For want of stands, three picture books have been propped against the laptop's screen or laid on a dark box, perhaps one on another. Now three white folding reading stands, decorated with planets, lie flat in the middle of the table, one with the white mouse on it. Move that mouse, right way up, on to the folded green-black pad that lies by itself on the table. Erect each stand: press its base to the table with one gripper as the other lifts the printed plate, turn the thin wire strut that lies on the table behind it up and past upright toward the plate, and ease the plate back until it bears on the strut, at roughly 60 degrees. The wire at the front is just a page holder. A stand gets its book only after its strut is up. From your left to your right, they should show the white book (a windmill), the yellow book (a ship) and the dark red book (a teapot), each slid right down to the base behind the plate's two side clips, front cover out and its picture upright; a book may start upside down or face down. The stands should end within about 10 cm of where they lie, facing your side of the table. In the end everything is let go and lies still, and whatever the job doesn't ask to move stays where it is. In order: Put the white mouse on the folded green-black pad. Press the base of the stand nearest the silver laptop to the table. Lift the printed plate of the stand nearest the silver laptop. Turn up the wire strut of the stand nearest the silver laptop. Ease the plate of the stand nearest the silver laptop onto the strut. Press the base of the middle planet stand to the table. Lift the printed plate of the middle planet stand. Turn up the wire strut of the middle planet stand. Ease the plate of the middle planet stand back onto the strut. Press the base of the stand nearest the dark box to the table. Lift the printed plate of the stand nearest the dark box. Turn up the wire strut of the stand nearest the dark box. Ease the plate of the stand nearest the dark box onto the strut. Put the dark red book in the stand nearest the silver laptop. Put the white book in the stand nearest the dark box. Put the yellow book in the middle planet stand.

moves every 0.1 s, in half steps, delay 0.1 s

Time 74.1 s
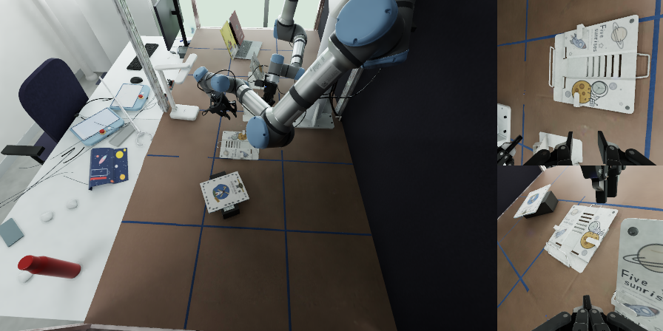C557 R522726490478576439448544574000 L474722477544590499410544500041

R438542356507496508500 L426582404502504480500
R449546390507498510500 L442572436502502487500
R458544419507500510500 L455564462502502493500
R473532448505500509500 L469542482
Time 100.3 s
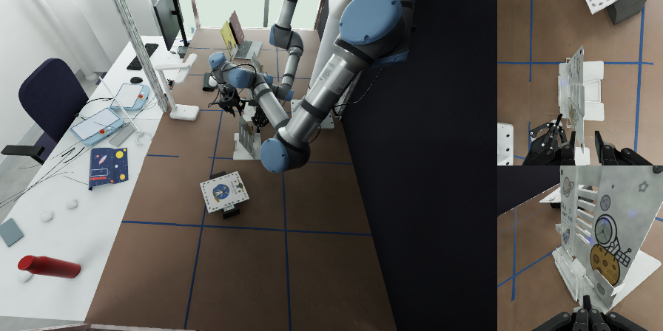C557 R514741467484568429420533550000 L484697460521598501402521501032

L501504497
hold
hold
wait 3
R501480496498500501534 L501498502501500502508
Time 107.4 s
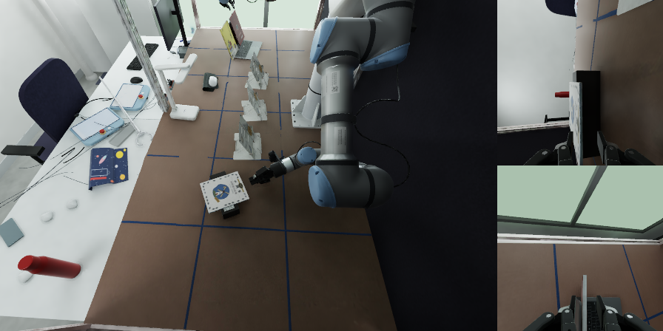C557 R464687766542585533591464479034 L501731377409520464519598507040

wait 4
R506512505 L486500494
R509528508 L471498486
R514540512 L458498480
R517548515499500498500 L448498474
R521550519 L445500471
R522550518 L445502473
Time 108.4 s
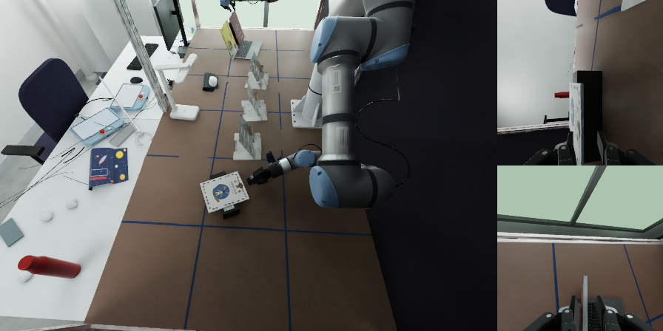C557 R466691768542585533591463479034 L497731375409520464519598507040

R521546519 L448502474
R520544517 L450502476
R514532512 L463502482
R509522510 L476500489
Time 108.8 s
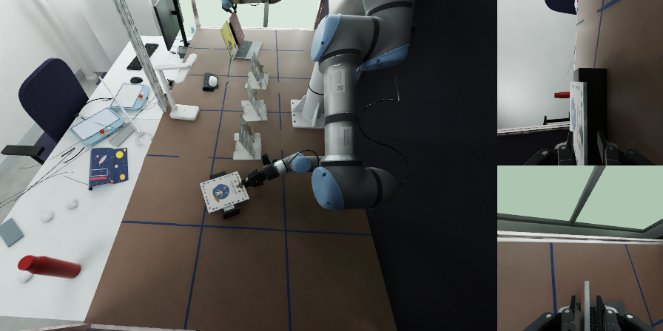C557 R469697770542584533590463479034 L490731372409520464519598507040

R506512505 L486500494
R503506503 L492500496
R501504502 L496500499
L497500499
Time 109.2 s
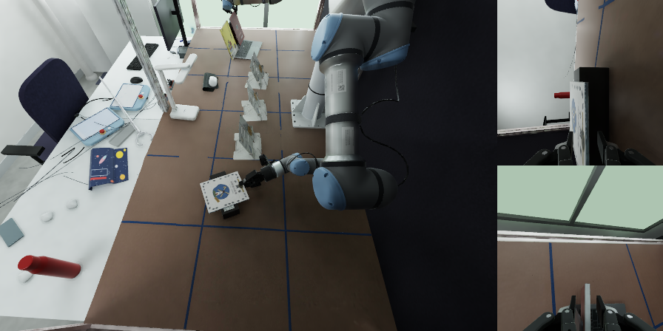C557 R469698770542584533590463479034 L488732371409520464519598507040

R500502500500500500466 L497500499500498500461
R500502500500500500466 L497500499500498500461
R500502500500500500466 L499500498500500500461
hold
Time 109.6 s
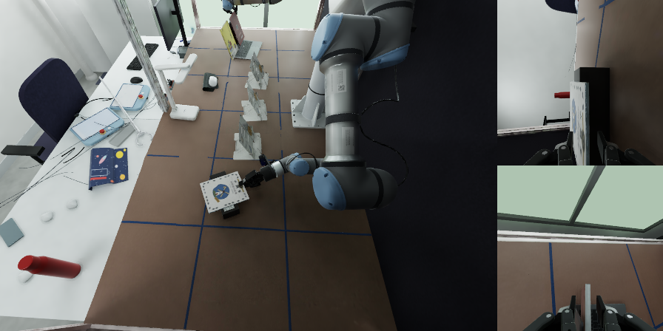C557 R470699770542584533590463479028 L488731371409520464519598507033

R500502500500500500478 L499500498500500500473
R500500500500500500492 L500500500500500500488
R500500500500500500492 L500500500500500500492
R500500500500500500492 L500500500500500500492
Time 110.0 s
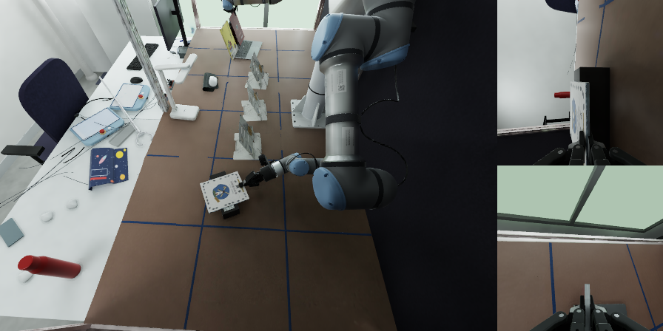C557 R469699771542584533590463479008 L488732371409520464519598507008

L500480500498500501492
L499462498
L501436497
L501420497
L501402497
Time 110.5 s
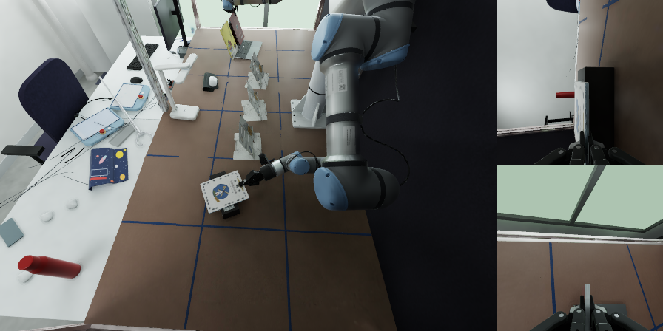C557 R469699771542584533590463479008 L488728371409519464518598506006

L502390499500500500495
L499378517509482503495
L499370536518466505495
L498382559532440507495
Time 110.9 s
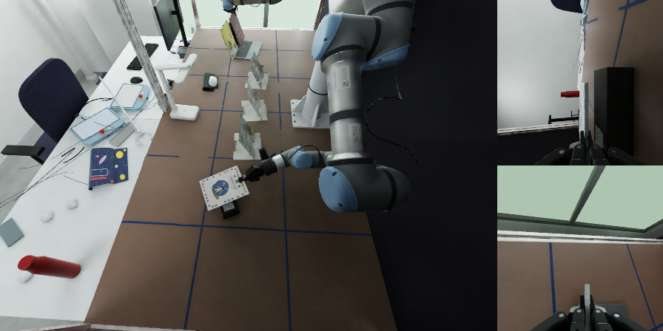C557 R469699771542584533590463479008 L488716372410519462518598507006

L498396580543422510495
L498410593552408511495
L500418601554400512495
L500424607557396514495
